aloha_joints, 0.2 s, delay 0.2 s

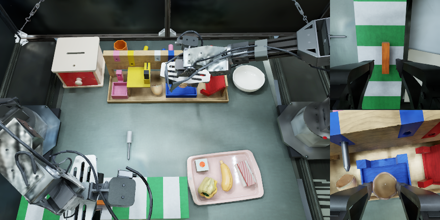R joints -12 20 5 -22 62 97, 159 -46 72, 33 0 -94, -14 -99 -5, 39. L joints -40 -1 10 6 72 -43, -226 172 186, 0 -17 -99, -100 0 0, 34. Camera -289 26 770, 44 -1 -90, -2 -100 1
[-0.700, -0.015, 0.182, 0.112, 1.259, -0.746, 0.54, -0.217, 0.354, 0.084, -0.388, 1.079, 1.696, 0.62]

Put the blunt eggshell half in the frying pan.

[-0.700, -0.015, 0.182, 0.112, 1.259, -0.746, 0.54, -0.293, 0.088, 0.290, -0.303, 1.244, 2.274, 0.57]
